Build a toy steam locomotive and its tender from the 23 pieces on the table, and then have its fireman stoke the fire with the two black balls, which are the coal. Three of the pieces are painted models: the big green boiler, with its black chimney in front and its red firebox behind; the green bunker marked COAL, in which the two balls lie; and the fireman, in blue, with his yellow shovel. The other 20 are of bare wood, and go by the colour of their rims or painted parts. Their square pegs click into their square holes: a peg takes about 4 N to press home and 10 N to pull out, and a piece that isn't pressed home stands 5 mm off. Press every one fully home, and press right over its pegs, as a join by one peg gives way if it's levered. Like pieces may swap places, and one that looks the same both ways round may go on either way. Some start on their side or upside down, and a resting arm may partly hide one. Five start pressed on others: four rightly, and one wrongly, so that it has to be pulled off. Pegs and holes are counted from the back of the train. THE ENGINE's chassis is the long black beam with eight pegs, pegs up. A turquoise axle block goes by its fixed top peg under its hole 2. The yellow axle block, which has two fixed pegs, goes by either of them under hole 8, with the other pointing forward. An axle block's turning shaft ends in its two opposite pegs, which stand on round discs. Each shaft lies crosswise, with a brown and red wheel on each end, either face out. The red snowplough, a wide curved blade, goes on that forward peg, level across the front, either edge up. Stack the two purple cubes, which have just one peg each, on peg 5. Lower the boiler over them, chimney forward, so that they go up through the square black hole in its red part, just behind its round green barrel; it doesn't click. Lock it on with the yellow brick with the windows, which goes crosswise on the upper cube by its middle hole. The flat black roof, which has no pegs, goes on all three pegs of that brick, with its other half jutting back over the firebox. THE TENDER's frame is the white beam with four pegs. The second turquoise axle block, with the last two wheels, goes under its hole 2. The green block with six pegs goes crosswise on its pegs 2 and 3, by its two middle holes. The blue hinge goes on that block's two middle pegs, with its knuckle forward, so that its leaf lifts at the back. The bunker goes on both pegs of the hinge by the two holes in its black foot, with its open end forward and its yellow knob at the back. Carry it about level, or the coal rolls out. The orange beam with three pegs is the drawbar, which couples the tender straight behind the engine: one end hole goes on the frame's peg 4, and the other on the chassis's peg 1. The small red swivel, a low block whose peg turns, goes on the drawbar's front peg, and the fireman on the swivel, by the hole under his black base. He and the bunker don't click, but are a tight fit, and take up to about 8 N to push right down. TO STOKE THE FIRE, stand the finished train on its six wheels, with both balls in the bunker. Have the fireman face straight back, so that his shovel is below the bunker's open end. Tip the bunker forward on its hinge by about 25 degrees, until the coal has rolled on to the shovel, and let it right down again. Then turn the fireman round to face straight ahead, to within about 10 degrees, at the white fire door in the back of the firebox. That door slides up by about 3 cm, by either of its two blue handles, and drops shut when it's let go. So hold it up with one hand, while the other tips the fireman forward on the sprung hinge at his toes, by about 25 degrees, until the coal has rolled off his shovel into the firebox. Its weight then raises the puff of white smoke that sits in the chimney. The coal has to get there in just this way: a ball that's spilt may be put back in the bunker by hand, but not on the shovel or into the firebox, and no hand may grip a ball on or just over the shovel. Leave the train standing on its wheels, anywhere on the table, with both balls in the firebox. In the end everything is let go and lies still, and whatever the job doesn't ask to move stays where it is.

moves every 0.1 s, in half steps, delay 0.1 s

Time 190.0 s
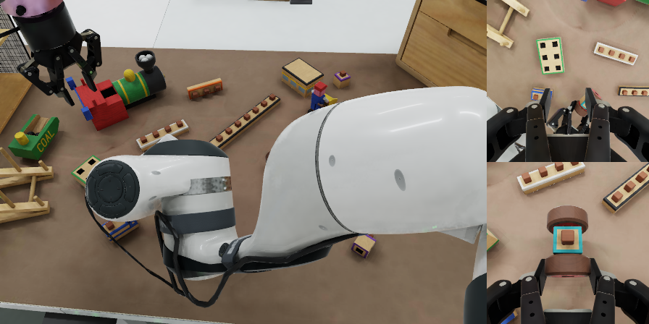C552 R455663364495582558600500509052e553558278 L423615380500600500567500574045e408537261

R495498514512498501490
R497496516512498499490
R497498516510496497490
R497498516510496497490
R497498516510496497490
